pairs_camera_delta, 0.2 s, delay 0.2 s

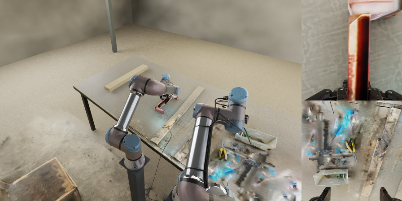R 478 110 1053, 30 44 85, -80 -37 47, 87. L 145 16 1899, 0 78 62, 78 39 -49, 32. Camera 1220, 0 -78 -62

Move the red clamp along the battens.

R: grip=+1 | L: position x=+1 y=+3 z=+1 rotation rx=+0.3 ry=+0.2 rz=-0.2 grip=+19
